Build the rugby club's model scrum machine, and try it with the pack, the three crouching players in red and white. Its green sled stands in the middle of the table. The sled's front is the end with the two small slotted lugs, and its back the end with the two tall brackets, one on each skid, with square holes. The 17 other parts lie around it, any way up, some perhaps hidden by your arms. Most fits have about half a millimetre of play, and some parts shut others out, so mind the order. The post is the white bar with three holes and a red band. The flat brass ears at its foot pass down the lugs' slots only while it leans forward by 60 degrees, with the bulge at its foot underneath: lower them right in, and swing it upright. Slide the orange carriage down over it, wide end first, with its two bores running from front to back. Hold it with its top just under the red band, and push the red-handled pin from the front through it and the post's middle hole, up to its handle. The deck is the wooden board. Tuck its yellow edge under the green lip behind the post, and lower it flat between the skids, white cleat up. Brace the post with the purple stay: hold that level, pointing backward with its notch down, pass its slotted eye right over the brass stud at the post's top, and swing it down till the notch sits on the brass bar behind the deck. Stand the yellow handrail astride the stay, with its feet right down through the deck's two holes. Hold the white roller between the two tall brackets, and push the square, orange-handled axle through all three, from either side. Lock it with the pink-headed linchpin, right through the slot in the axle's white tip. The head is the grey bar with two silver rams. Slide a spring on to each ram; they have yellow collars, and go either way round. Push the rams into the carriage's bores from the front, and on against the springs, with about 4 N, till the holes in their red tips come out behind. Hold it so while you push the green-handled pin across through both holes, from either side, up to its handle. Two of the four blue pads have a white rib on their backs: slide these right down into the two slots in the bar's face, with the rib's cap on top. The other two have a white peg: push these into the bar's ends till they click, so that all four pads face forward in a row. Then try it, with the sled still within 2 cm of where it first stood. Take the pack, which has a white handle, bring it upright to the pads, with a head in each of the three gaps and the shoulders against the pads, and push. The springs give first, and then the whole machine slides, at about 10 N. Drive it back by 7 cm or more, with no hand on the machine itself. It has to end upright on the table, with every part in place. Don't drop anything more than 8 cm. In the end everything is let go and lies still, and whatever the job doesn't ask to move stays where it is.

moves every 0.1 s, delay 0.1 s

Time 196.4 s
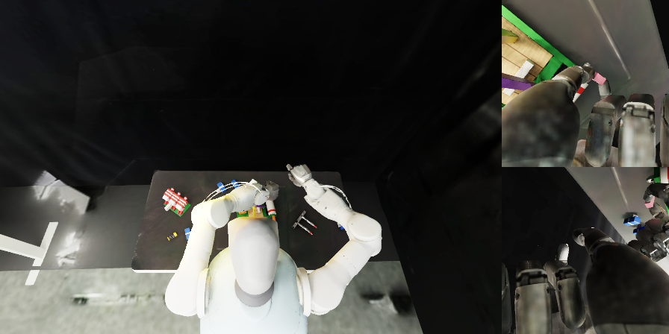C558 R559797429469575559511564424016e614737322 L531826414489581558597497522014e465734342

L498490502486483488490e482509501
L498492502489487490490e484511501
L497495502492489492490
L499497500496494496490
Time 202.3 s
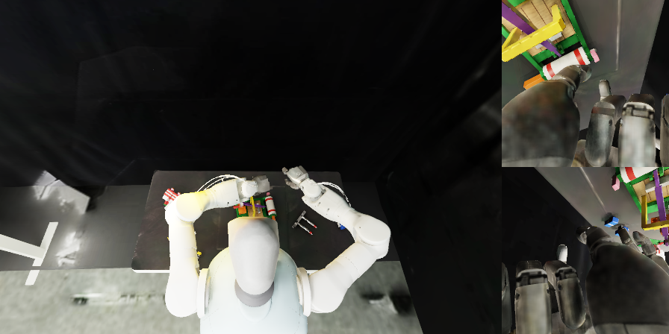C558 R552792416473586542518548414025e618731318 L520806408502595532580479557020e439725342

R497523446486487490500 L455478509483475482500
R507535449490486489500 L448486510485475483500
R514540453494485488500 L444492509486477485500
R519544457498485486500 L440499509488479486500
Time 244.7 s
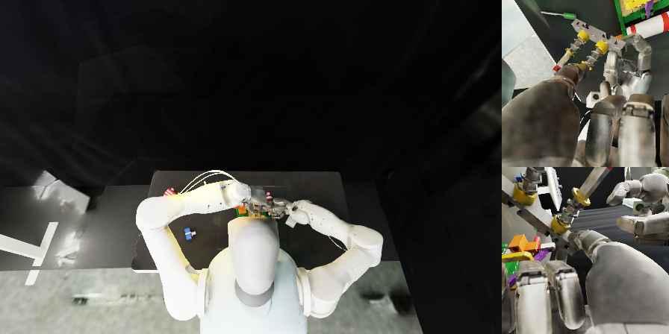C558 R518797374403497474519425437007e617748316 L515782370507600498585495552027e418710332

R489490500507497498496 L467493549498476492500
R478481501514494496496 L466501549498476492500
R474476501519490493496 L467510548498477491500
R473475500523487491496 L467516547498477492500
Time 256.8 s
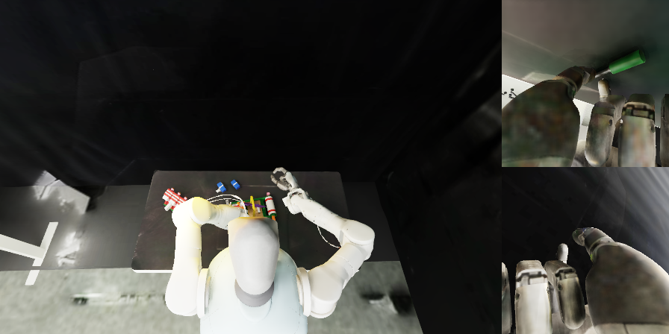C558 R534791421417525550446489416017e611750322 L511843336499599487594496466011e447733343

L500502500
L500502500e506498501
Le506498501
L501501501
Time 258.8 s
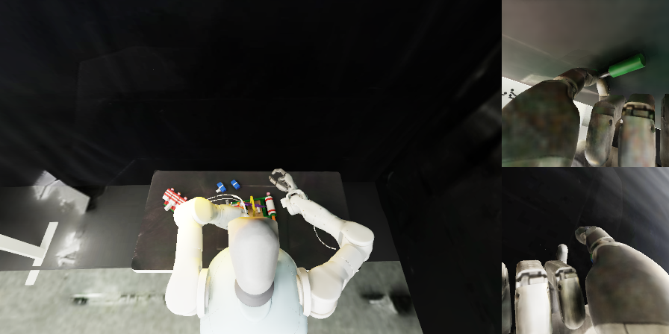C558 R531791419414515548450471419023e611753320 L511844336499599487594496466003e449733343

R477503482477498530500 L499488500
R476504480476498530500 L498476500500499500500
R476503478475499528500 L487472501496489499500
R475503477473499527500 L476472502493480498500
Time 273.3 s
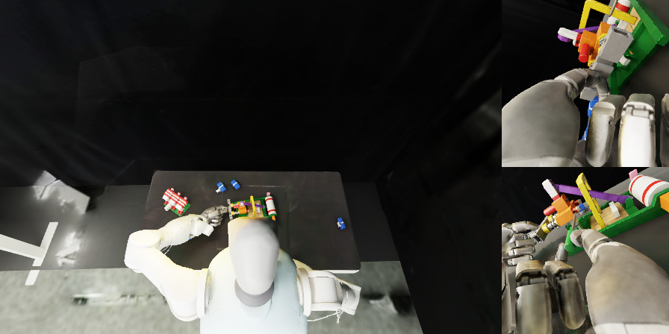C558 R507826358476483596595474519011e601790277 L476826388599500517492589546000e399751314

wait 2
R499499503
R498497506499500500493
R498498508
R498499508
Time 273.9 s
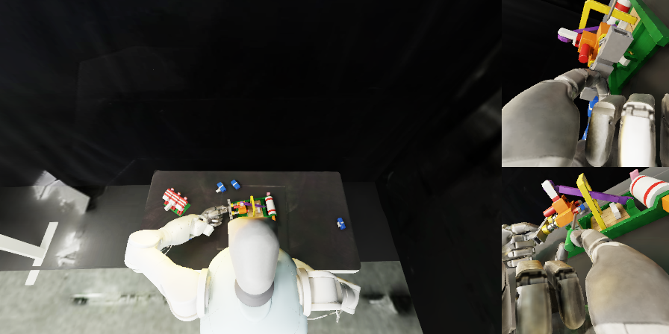C558 R506826359476484596595474519011e601790278 L476826387599500517492589546000e399751314

R498500508
R499500508
R499499505
hold
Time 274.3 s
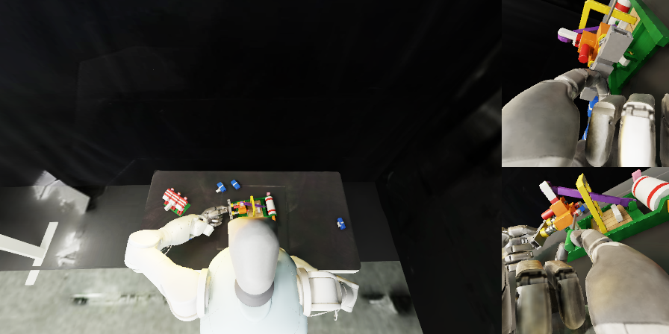C558 R506826363476484596595474519011e600790280 L476826387599500517492589546000e399751314

hold
hold
R500500504
R499499507499501500493
R498499509
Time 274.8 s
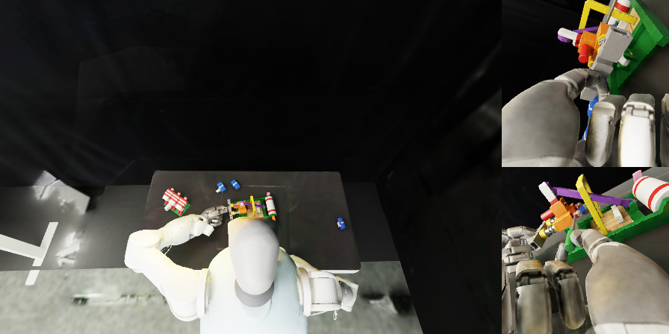C558 R506826364476484596595474519011e599791280 L476826387599500517492589546000e399751314

R499500510
R499500510
R499500509
R498499509
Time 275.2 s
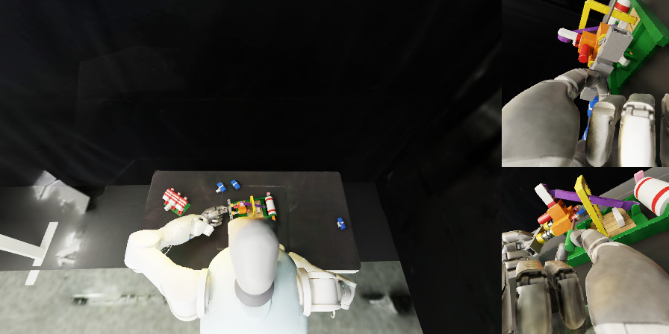C558 R505826368477485596595474519011e597791282 L476826387599500517492589546000e399751314

R498499509
R499500505
hold
hold
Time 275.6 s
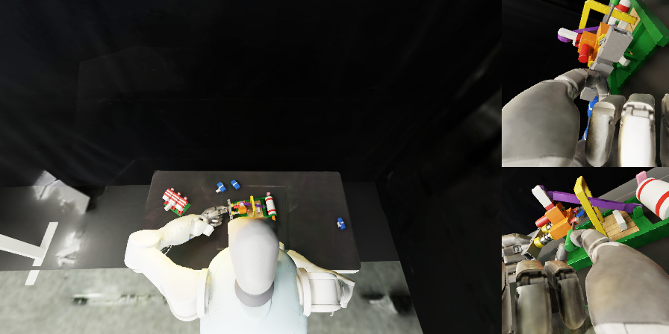C558 R504826371477485596595474519011e596792284 L476826387599500517492589546000e399751314

hold
R500500502501501500493
R499500505502503500493
R499500508
R499500510
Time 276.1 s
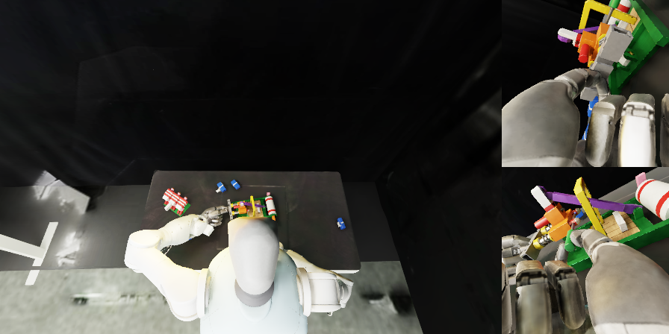C558 R504826372479483596595474516011e595793284 L476826387599500517492589546000e399751314

R499500507
hold
hold
hold
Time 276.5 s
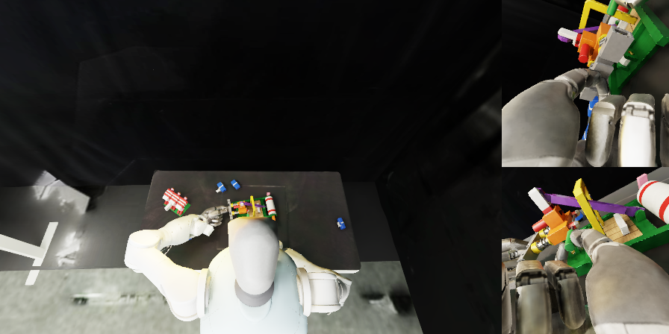C558 R504826374479483596595474516011e594793285 L476826387599500517492589546000e399751314

hold
R500500503
R499500507
R499500507
R499500507
R499500504
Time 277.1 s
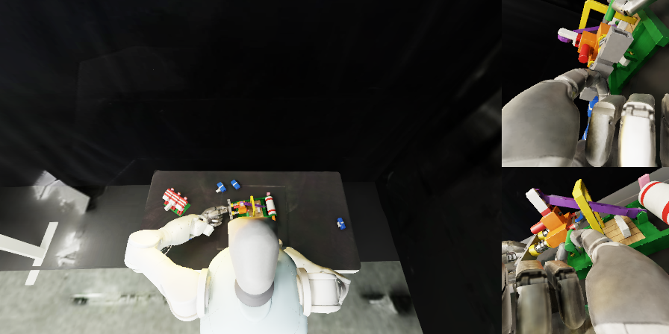C558 R503826376479483596595474516011e593793286 L476826387599500517492589546000e399751314

hold
hold
hold
R501500500500499500515 L492500499
R501500500500499500515 L485500497
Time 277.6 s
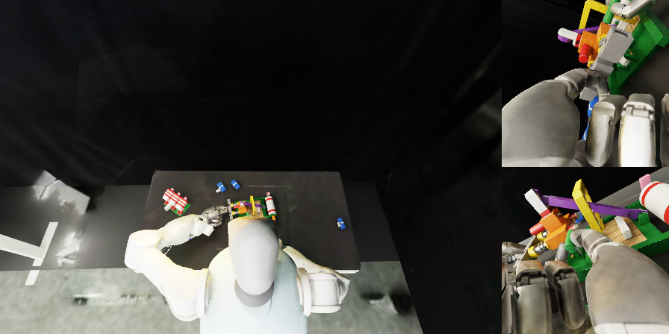C558 R503826377479483596595474516011e593793287 L476825387599500517492589546000e399751314

R502496493500500500509 L482501497
R502492485 L483500497
R503493483 L490500499
R503493483 L497500500
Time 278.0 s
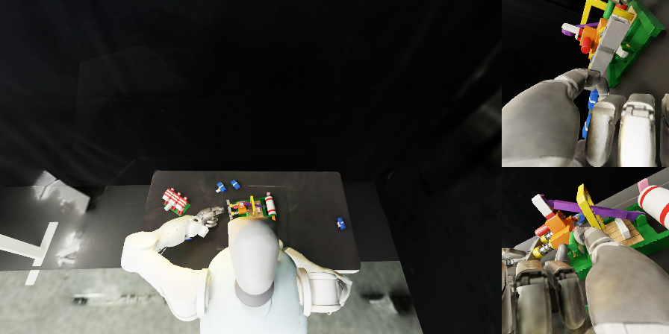C558 R504823373479483596595474516020e595793285 L470826386599500517492589545000e397749312

R502497490
R500501498
R500501500
hold
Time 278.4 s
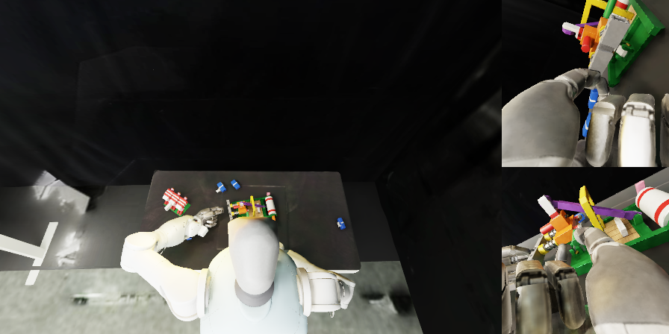C558 R505822370479483596595474516020e597792283 L469826386599500517492589545000e397749312

hold
R506487504502504505540
R513474509503509509540
R524467514502514513530
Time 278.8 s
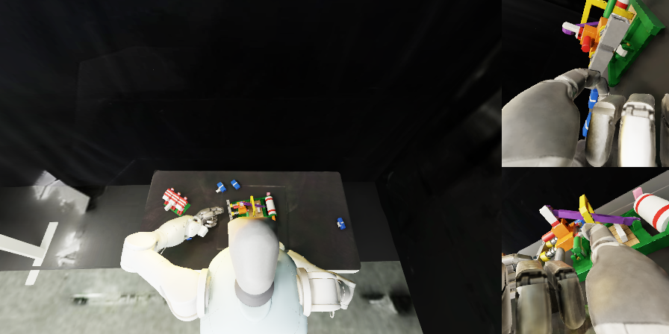C558 R507818372485480597597478511048e597792282 L469826386599500517492589546000e397749312

R534462518500518516515
R542466518498519516507
R546471518497520515500
R551478516495520514500
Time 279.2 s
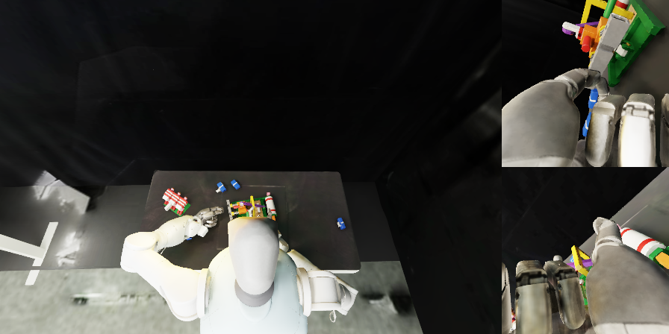C558 R523803379516480597599501484070e598792277 L469826386599500517492589546000e397749312

R554482514493519513500
R557488511492518512500
R559493509492518512500
R561498507491518511500
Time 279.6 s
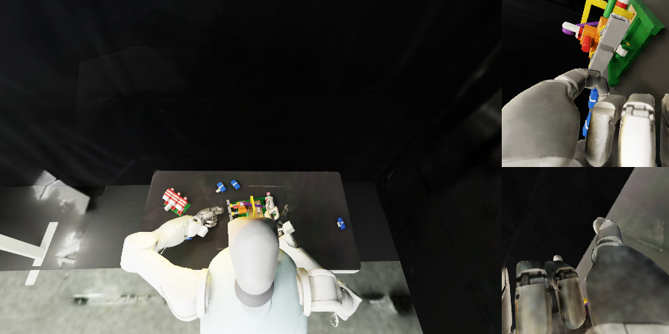C558 R547796384546496589588517455071e600791273 L469826386599500517492589546000e397749312

R561501504490517510500
R561507501490517509500
R562511499490517509500
R561515496489516508500e511491492
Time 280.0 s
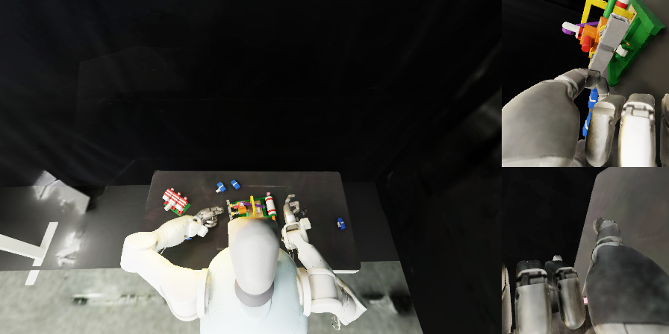C558 R574798385567517572569521431071e602789268 L469826386599500517492589546000e397749312

R560518493489515507500e512490493
R560522491490514506500
R558526490490514506500
R556530488490514505500
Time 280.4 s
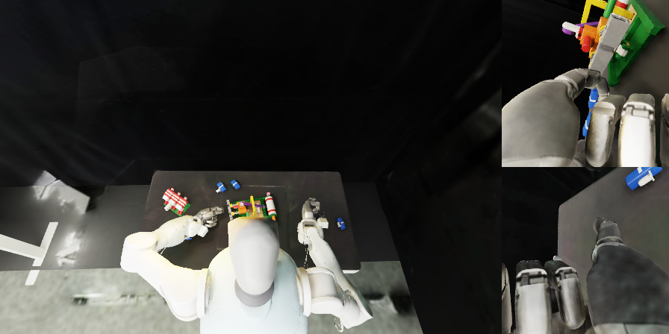C558 R600806381578536551549515414071e605786265 L469826386599500517492589546000e397749312

R554533486490513504500
R550536484491511504500
R546537484492510504500
R534530486494508503500
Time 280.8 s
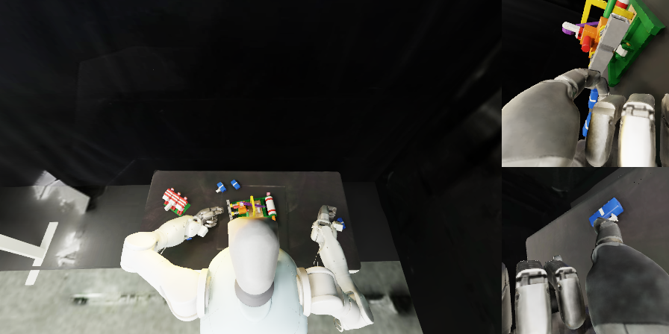C558 R620819376583546532533506406071e606785262 L469826386599500517492589546000e397749312

R524524488496505502500
R513512491498503501500
R504501493499502501500
R501499497
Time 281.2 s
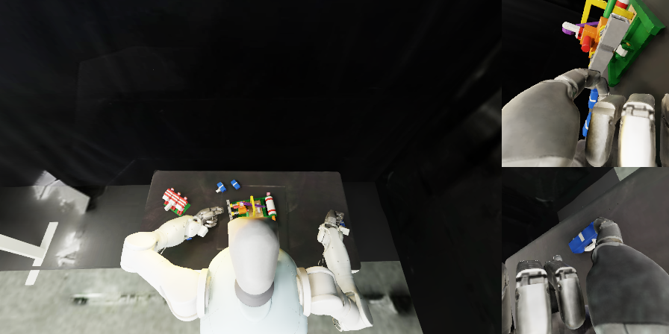C558 R631829370584550521524500403071e605785261 L469826386599500517492589546000e397749312

hold
hold
hold
R502509501
R504519502
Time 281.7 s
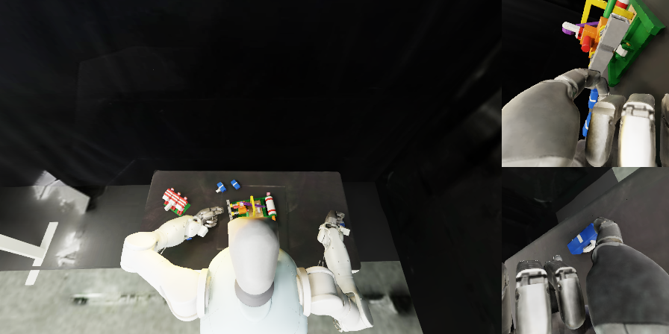C558 R632830369584551520523500403071e605785261 L469826386599500517492589546000e397749312

R504518502
R504513501
R504509502e490507501
R503508502e489508501
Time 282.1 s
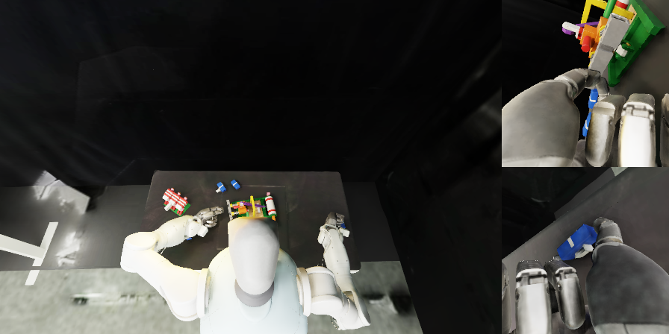C558 R634836370584551520523500403071e603787262 L469826386599500517492589546000e397749312

R501505500
hold
hold
hold
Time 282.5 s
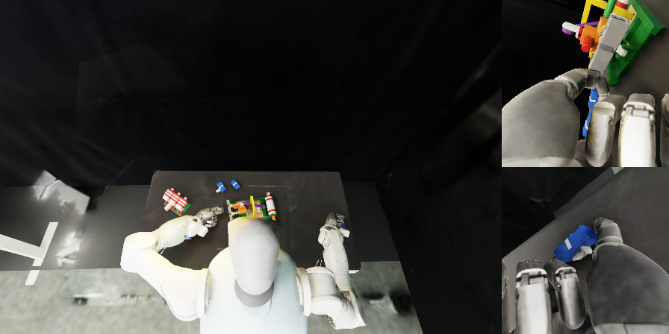C558 R634838370584551520523500403071e601788262 L469826386599500517492589546000e396749311

R500500501500499500460 L498486498505501502540
R500500500500499500460 L497471496510503505540
R500500500500500500460 L496456495517504508525
R500500500500500500460 L497446494522504510505
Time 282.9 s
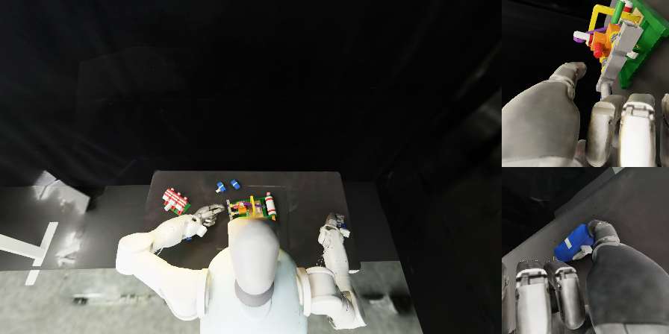C558 R634838370584551520524500403057e601788262 L469817385599503514489582556036e393745308

R500500500500500500460 L498444497524503512500
L499446498524503513500
L503448500526504513500
L506449502527503514500
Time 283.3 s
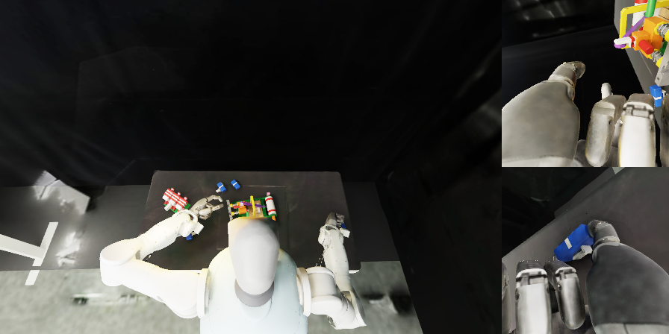C558 R634838370584551520524500403057e601788262 L469796382598515511482558579038e387737299

Re495503500 L511453504528503515500
Re495504500 L514457506529503517500
L519468508526503516500
L520479509523502515500
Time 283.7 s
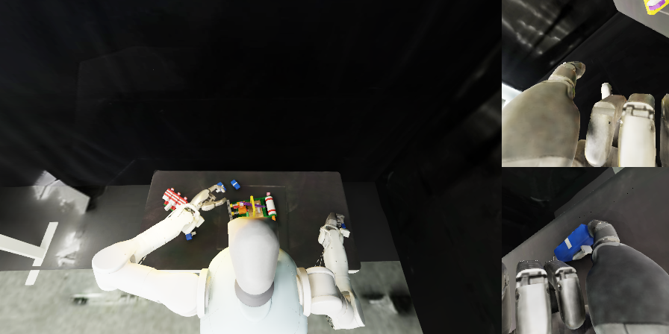C558 R634838370584551520524500403057e600789262 L475775384592534517478509597038e385732295

L516492506517502512500
L510500505511502510500
L500501502505501506500
L493497498
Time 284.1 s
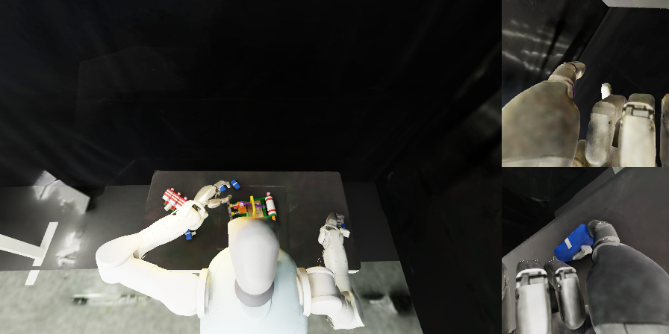C558 R634838370584551520524500403057e600789262 L480772387587544524482483597038e387731299

L494498498
hold
hold
hold
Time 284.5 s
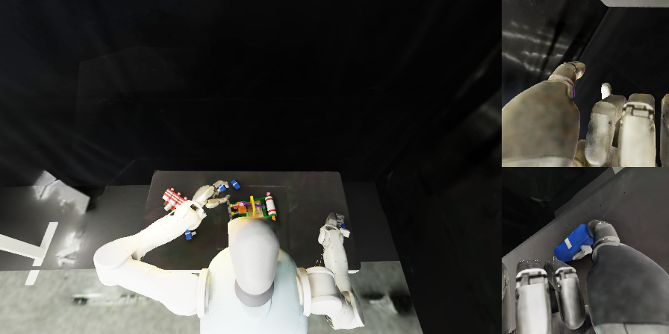C558 R634838370584551520524500403057e600789262 L478771386586545524482483597038e386731298

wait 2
R499487500
R497474501500499499490
R482469502502493492490
R467468502504487486490
R457472503505483482490
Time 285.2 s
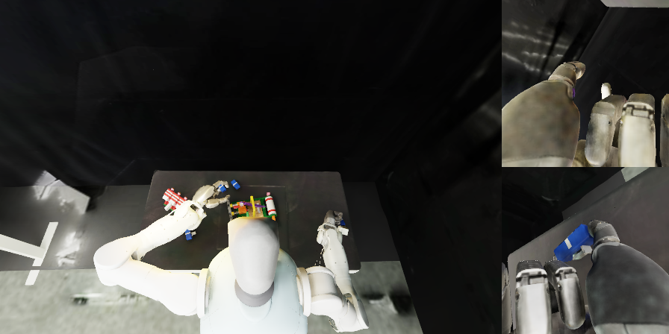C558 R628827371586544528531499405057e603787260 L478771386586545524482483597038e386731298

R452475504506482479490
R449477504506481478490
R449478504507481478490
R448480504507480478490
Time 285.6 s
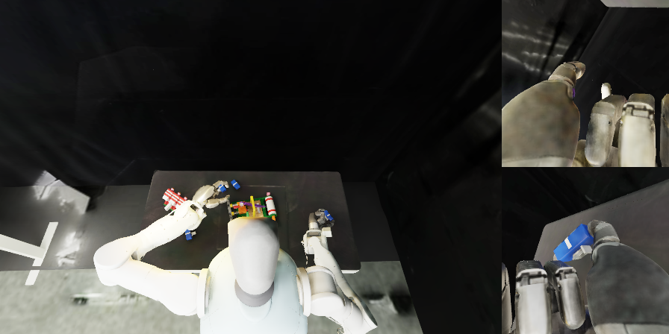C558 R607816373583512555556493417057e607783257 L478771386586545524482483597038e386731298

R448481504506480478490
R448481505506480478490
R447481505507480477490
R447482504507480477490
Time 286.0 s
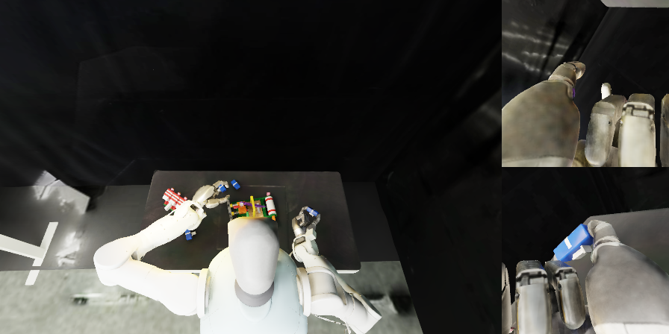C558 R584807376561480577574477436057e610780261 L478771386586545524482483597038e386731298

R448483505506480478490
R448483505506480478490
R448483505507481478490
R448483505507481478490
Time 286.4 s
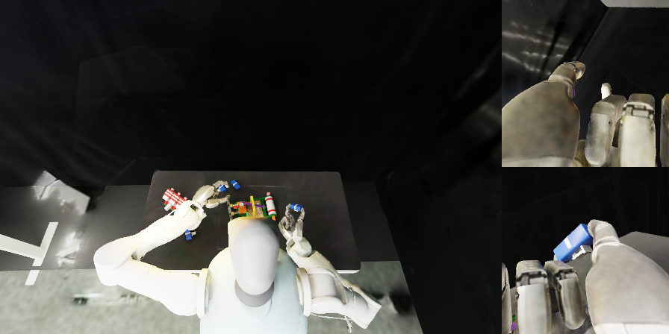C558 R561799378524457587578456457057e612780268 L478771386586545524482483597038e386731298

R447484505507480477490
R447484505507479477490
R448484505506480478490
R447484505506480478490
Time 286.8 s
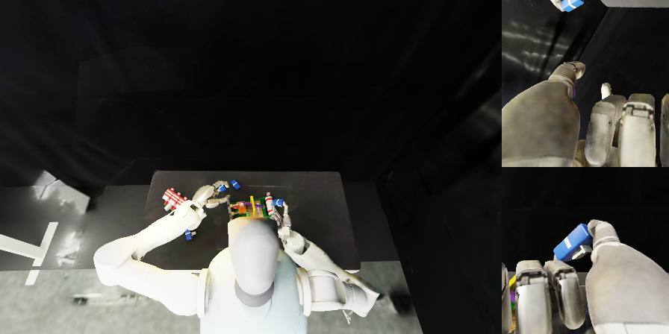C558 R537792381480448583569432475057e613780278 L478771386586545524482483597038e386731298

R446484505507480478490
R447484505507480478490
R447484505507480477490
R448484506507480477490
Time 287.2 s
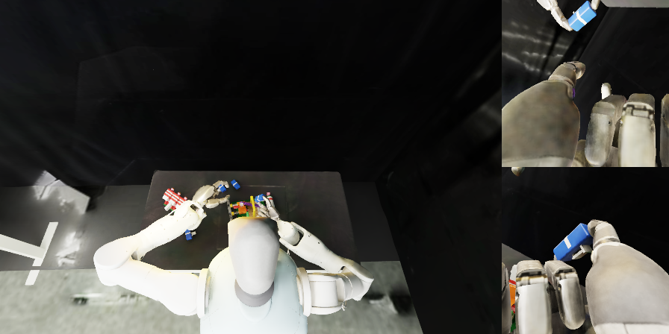C558 R513786383439455566548413486057e610779292 L478771386586545524482483597038e386731298

R447484506507480478490
R453485505506482481490
R460487503505485484490
R471491502504490488490
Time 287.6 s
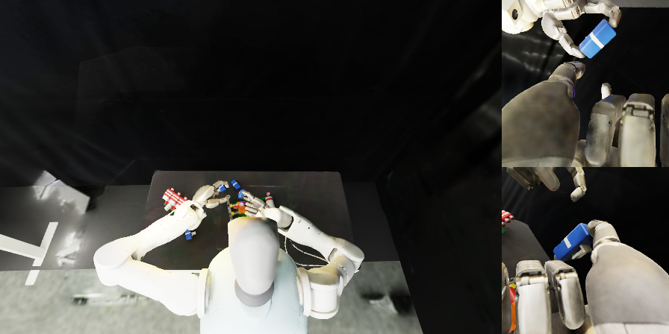C558 R492780385412475541522403487057e604774311 L478771386586545524482483597038e386731298

R481494502502493492490
R491498501501496497490
R498499500e501494504
Re502495502
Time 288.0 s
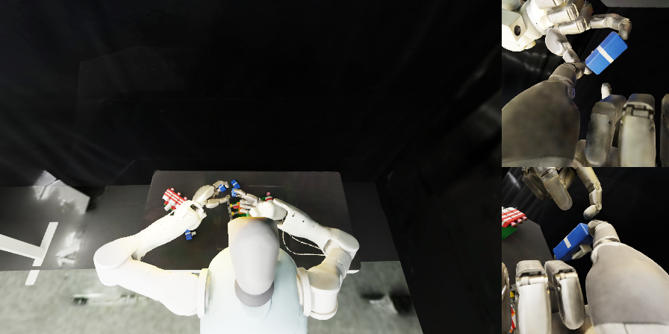C558 R485778386407482532514402486057e600770320 L478771386586545524482483597038e386731298

hold
hold
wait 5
L506504502501501500500
L512507504
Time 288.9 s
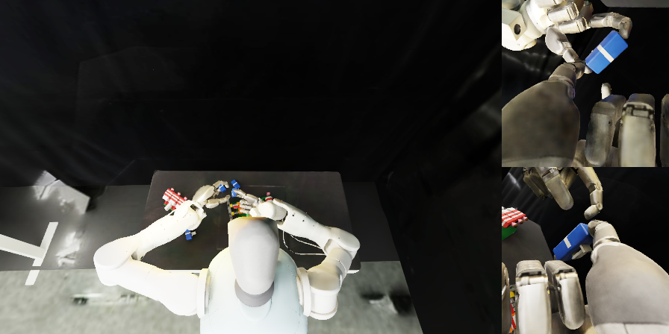C558 R485778386407482532514402486057e600769320 L479772387586545524482483597038e386731298

L515508504500501499500
L515508504
L512506503
L509505502
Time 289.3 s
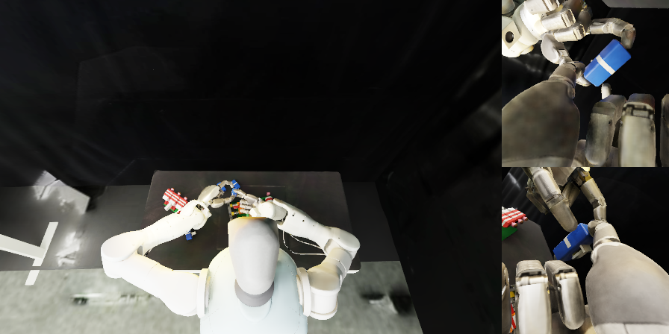C558 R485778386407482532514402486057e600769320 L485775388587544523483482597038e389732304

L504503501
L501501501
hold
hold
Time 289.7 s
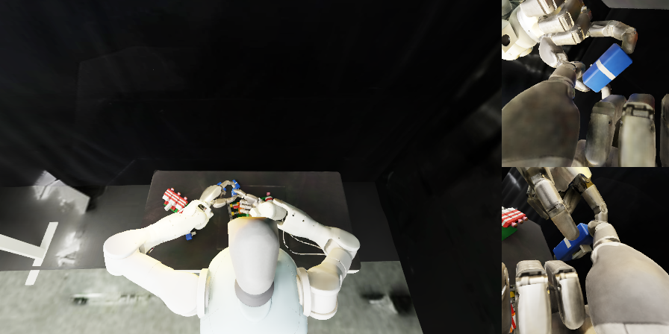C558 R485778386407482532514402486057e600769320 L486775388587544523484482597038e390733306

L500500500500499500460
L500500500500499500460
L500500500500500500477
L500500500500500500477
